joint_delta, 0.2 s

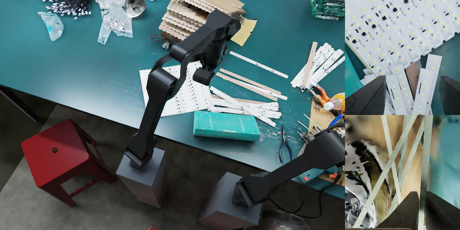R joints -47 115 94 -71 2 86, 253 -468 93, -5 -1 -100, -74 68 3, 2. L joints -21 118 109 -84 0 -104, 360 50 134, -5 1 -100, 99 -13 -5, 34. Camera -201 -2 888, 43 15 -89, 33 -94 0

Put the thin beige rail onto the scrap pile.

R500499488512500500498 L500500500500500500501
